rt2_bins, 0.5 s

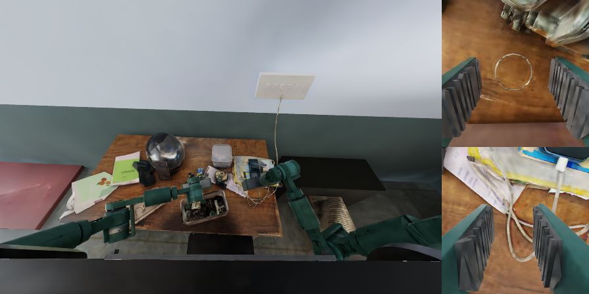R 372 -174 158, 26 6 -96, 21 -98 0, 27. L 397 132 45, 25 6 -97, 25 -97 1, 49. Base. Camera 61 -1 904, 61 0 -79, 0 -100 0

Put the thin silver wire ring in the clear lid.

0 128 128 128 128 128 128 169 126 126 122 127 129 128 99 128 128 128
